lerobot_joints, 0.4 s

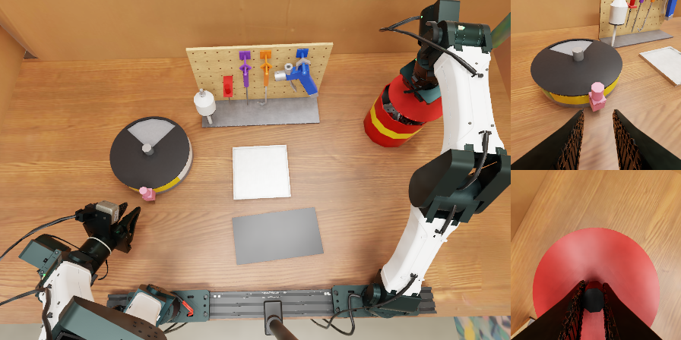R joints -9 129 130 -75 21 51, 477 -386 185, 19 -39 -90, -89 -45 1, 20. L joints 60 71 24 -26 61 69, 223 337 100, 83 -33 -46, -35 -94 4, 33. Camera 68 26 801, 34 0 -94, -3 -100 -1
{"right_j1.pos": -8.6, "right_j2.pos": 129.0, "right_j3.pos": 130.1, "right_j4.pos": -75.3, "right_j5.pos": 21.1, "right_j6.pos": 51.1, "right_grip.pos": 21, "left_j1.pos": 59.6, "left_j2.pos": 71.2, "left_j3.pos": 23.8, "left_j4.pos": -25.9, "left_j5.pos": 61.3, "left_j6.pos": 69.1, "left_grip.pos": 33}

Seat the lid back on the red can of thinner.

{"right_j1.pos": -6.7, "right_j2.pos": 127.4, "right_j3.pos": 124.9, "right_j4.pos": -70.8, "right_j5.pos": 23.2, "right_j6.pos": 53.7, "right_grip.pos": 0, "left_j1.pos": 59.6, "left_j2.pos": 71.2, "left_j3.pos": 23.8, "left_j4.pos": -25.9, "left_j5.pos": 61.3, "left_j6.pos": 69.1, "left_grip.pos": 34}
